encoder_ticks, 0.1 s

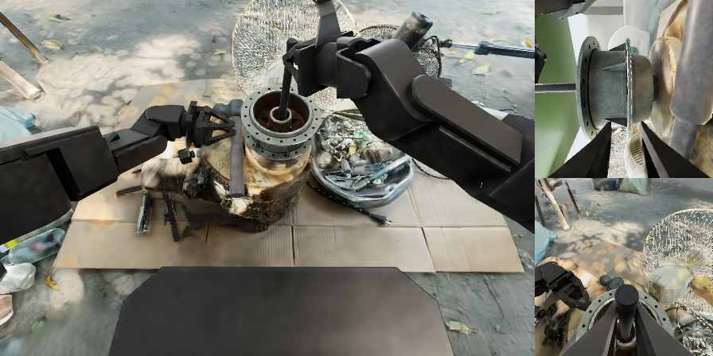R joints -47 28 59 -113 -46 -33 45, 604 -18 503, 75 54 -40, 57 -82 -4, 16. L joints 49 -27 -82 41 -20 34 74, 609 114 320, -5 -100 -5, 1 5 -100, 27. Torso joints 328. Base. Camera 219 23 760, 50 0 -87, 0 -100 0
1518,2362,2722,760,1521,1669,2560,16,2611,1741,1111,2515,1822,2435,2895,27,328,0,0,2048

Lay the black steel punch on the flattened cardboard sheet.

1491,2391,2709,716,1499,1671,2617,0,2611,1741,1112,2515,1822,2435,2895,28,328,0,0,2049
